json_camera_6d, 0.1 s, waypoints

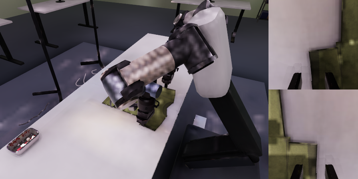R 235 -32 1222, -1 78 62, 41 -56 72, 31. L 60 184 944, -1 79 62, 54 -51 67, 31. Camera 755, 0 -79 -61
{"right": {"position": [0.235, -0.032, 1.222], "rotation": [-0.913, -0.258, 0.316, 0.408, -0.564, 0.718], "gripper": 0.031}, "left": {"position": [0.060, 0.184, 0.944], "rotation": [-0.842, -0.337, 0.420, 0.539, -0.514, 0.667], "gripper": 0.031}}

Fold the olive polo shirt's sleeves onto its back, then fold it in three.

{"right": {"position": [0.236, -0.029, 1.223], "rotation": [-0.913, -0.257, 0.317, 0.408, -0.563, 0.719], "gripper": 0.032}, "left": {"position": [0.060, 0.185, 0.945], "rotation": [-0.841, -0.336, 0.424, 0.541, -0.515, 0.665], "gripper": 0.032}}
